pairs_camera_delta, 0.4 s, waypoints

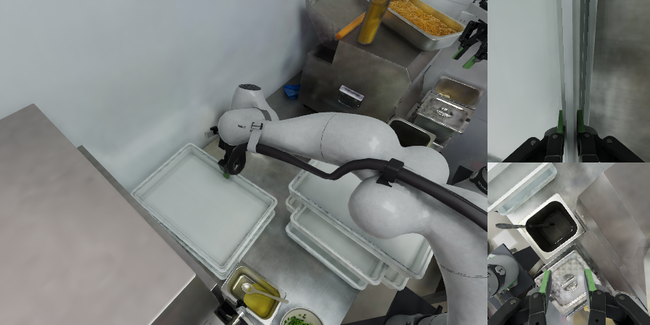R 698 -325 817, -25 61 75, -23 -79 56, 45. L -58 41 957, -23 77 60, 56 -40 73, 17. Camera 910, 0 -58 -82

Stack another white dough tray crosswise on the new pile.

R: position x=+0 y=+0 z=+0 rotation rx=-0.1 ry=+0.0 rz=-0.1 grip=+1 | L: position x=+3 y=-1 z=-7 rotation rx=-0.3 ry=+0.9 rz=+0.5 grip=-17
